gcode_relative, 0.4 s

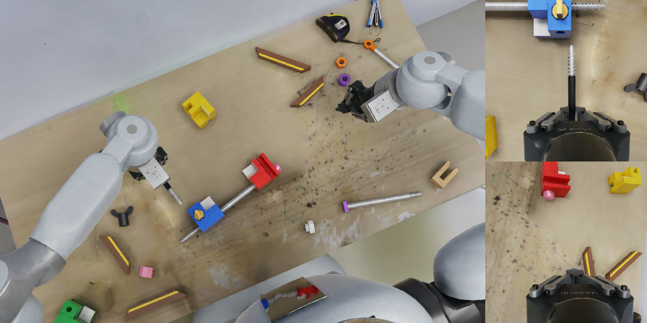R 391 -318 139, 28 27 -92, 93 16 33, 0. L 452 137 49, 0 -1 -100, -24 97 -1, 12. Camera 145 41 1239, 20 -9 -98, -42 -91 0

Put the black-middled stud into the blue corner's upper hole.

T2 G91 G1 X1.1 Y-10.1 Z-0.1 A0.1 B-0.1 C-0.6 S0.0
